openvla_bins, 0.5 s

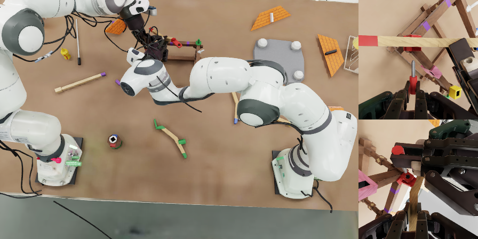R -62 -360 1195, 37 -70 61, -39 -71 -59, 17. L -148 -333 1233, 32 65 69, 60 42 -68, 13. Camera 1205, 2 -35 -94

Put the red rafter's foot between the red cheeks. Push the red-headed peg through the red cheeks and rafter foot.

128 128 128 128 128 128 0 134 123 129 128 128 128 0
